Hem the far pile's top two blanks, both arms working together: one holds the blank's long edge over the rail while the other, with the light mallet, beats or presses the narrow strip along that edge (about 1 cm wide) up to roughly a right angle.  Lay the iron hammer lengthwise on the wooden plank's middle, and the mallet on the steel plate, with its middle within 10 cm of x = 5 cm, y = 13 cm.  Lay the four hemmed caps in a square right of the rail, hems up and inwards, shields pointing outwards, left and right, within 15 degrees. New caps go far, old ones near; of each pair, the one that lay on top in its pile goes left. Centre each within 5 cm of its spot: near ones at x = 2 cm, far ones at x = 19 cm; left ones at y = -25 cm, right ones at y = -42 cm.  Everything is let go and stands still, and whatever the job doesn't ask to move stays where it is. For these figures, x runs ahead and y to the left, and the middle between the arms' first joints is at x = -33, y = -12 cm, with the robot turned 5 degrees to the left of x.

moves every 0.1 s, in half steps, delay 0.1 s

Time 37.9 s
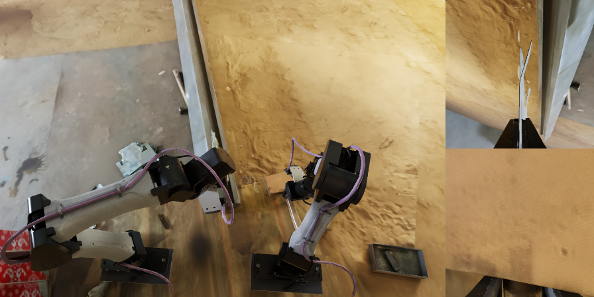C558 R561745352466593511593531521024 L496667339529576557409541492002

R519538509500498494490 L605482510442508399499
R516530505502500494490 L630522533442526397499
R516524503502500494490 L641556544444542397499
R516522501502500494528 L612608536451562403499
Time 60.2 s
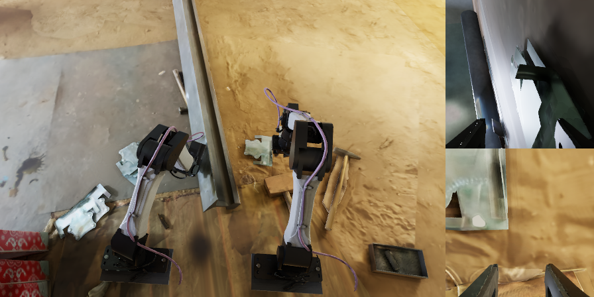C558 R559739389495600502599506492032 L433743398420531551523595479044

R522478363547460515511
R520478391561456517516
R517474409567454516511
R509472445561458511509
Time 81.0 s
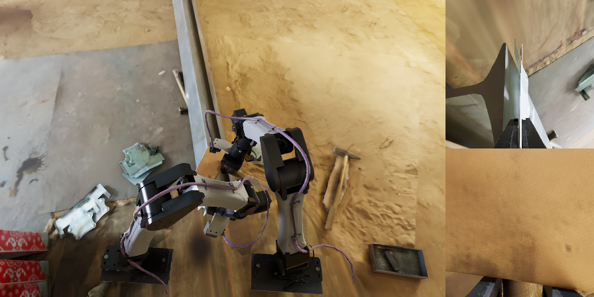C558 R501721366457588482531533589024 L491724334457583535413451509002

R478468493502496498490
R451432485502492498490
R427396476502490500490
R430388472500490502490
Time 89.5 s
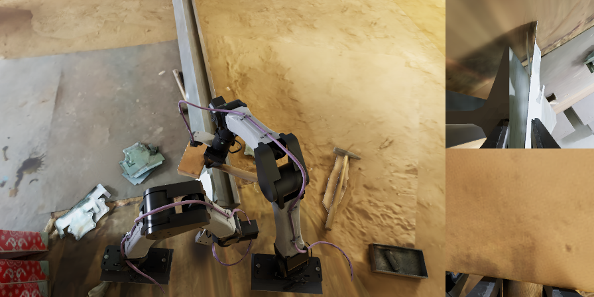C558 R488703363461590481525530592024 L487733333469568566412452508013

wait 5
L498498502
L496498506
L496498506500500500487
L496500504500500502487
L494502502
L504512498496498494500
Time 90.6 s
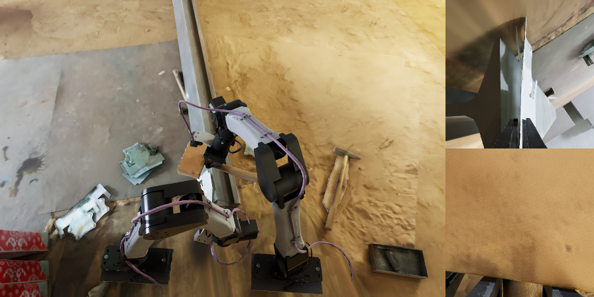C558 R488703363461590481525530592024 L487731334468566568414450509003

L504514498496498494500
L504514498496498494500
L504514498496498494499
L504514498496498494499
L504510498496498494499
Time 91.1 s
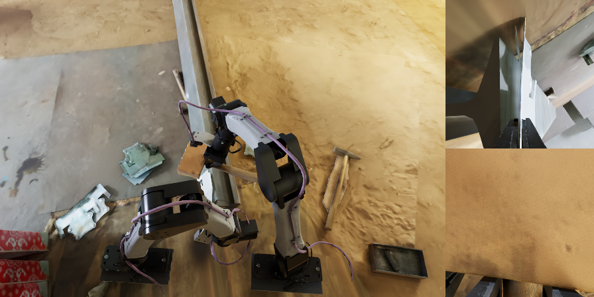C558 R488703363461590481525530592024 L487731334469566568414450509002

L504506498496498494499
L504498498496498496499
L506492498496498496499
L510482497498500496499
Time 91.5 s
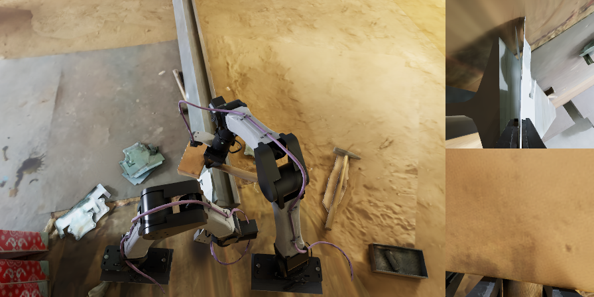C558 R488703363461590481525530592024 L487731334469566569414450509002

L512474497498504496499
L514468497502508496499
L514464499504512498499
L512466501508514502499
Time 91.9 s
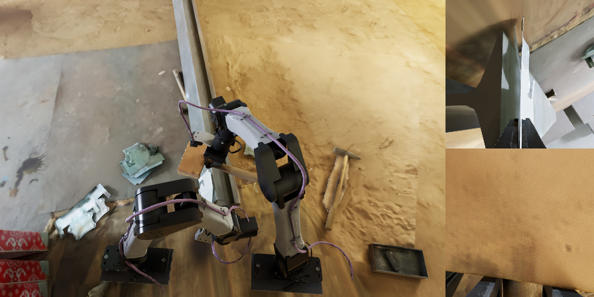C558 R488703363461590481525530592024 L488730334471569567412454509002

L510470501508514504499
L510474503508512504499
L512476503510510503499
L512478503510510503499
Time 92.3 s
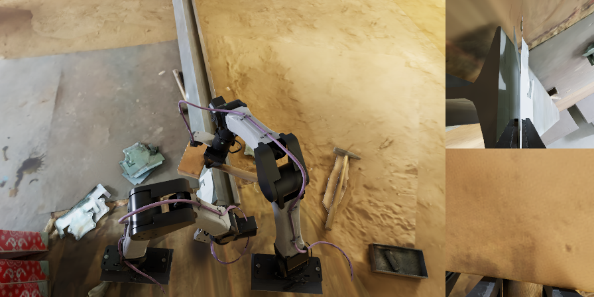C558 R488703363461590481525530592024 L487728334473569567412454511002

L512478503510510503499
L512478503510508503499
L512480505508508502499
L512482507508506502499
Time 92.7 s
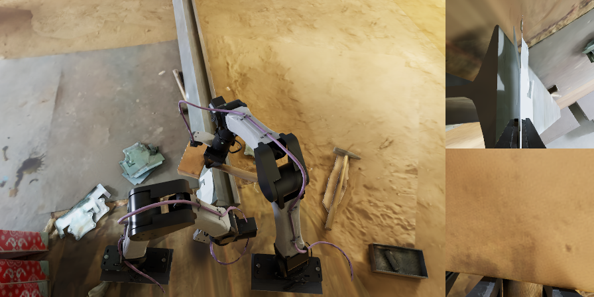C558 R488703363461590481525530592024 L487727334473568568413453512002

L512486507506504500499
L510490505506502500499
L510494505
L510496505
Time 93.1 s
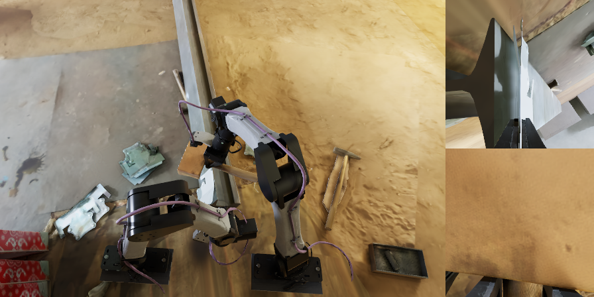C558 R488703363461590481525530592024 L488726334473566570413451513002

L508498504
L506500502
hold
hold
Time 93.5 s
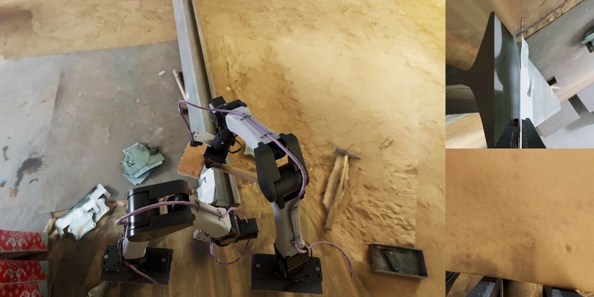C558 R488703363461590481525530592024 L488725334473565571413452512002

hold
R498500498502502494490 L504502500
R498500496503502488490 L506502498500500498499
R496502492506508470490 L512500495502500496499
R489502485510512455490 L518500493502500496499
R487498481513516443490 L518500493502500496499
R491496484515520437490 L516502491
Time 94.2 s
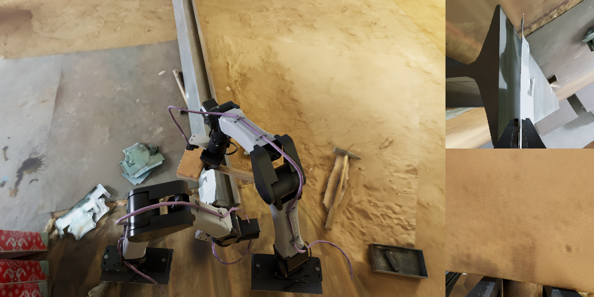C558 R486704361473595484529523593024 L490724334474565572412453511002

R504498492511520445490 L510506493
R516500499510520455490 L508508494
R524498501506516470490 L506508494
R524494503505512478490 L506508494
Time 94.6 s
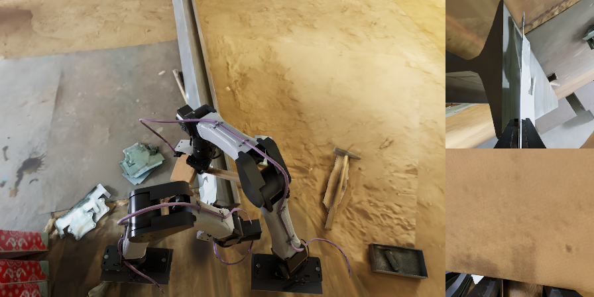C558 R482705358494599489537512592024 L491724334474564572412453510002

R612592526505508486490 L506510494
R699694545505506490490 L506508494
R682674540506504492490 L506508496
R607588548514500495490 L504506496
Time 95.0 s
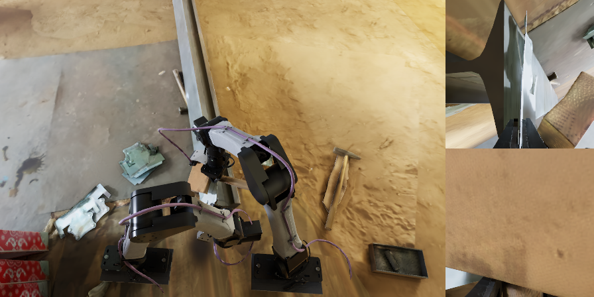C558 R494719356490598484540519590025 L491724334474564573413453511002

R508466534520502463490 L506504498
R418362511520506455490 L504504498
R423368514520508457490 L504504498
R446398495513508477490 L504504498
